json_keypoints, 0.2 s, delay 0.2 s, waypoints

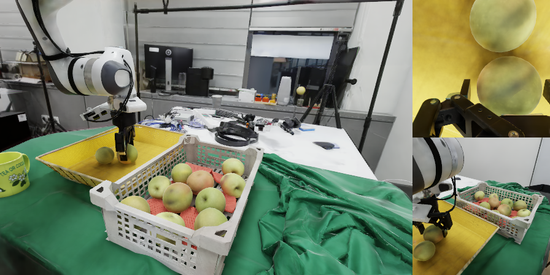R 572 210 42, 0 0 -100, 86 51 0, 87. Camera 93 -297 357, 86 38 -34, 42 -91 5
{"arm": {"points": [572.2, 210.2, 162.3, 525.9, 182.4, 42.5, 618.0, 237.0, 42.1]}}

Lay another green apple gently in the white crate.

{"arm": {"points": [570.0, 209.6, 163.6, 540.9, 192.2, 43.6, 599.2, 226.5, 43.5]}}
